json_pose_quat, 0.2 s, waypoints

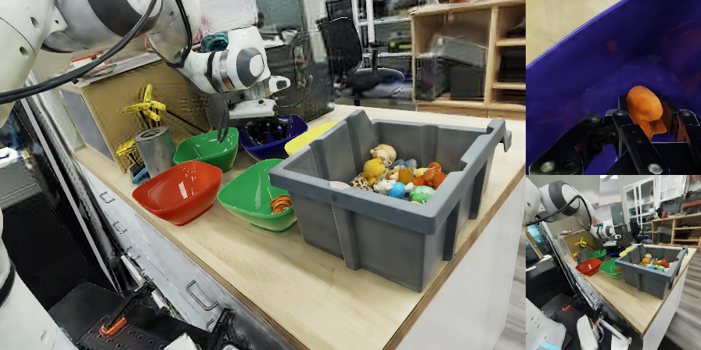R 743 72 27, 3 0 -100, -8 100 0, 36. Camera -25 -411 434, 72 51 -47, 46 -86 -23
{"arm": {"position": [0.743, 0.072, 0.027], "rotation": [0.016, -0.042, 0.999, -0.001], "gripper": 0.036}}

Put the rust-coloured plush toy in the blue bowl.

{"arm": {"position": [0.742, 0.072, 0.038], "gripper": 0.053}}
